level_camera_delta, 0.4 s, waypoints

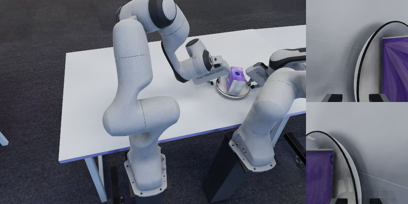R 536 788 827, -58 81 9, 80 58 -11, 22. L 341 781 845, 55 83 -8, 82 -56 -13, 26. Camera 827, 0 75 67, 100 0 0

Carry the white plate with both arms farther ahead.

R492508498499500499501 L510512506500499500501
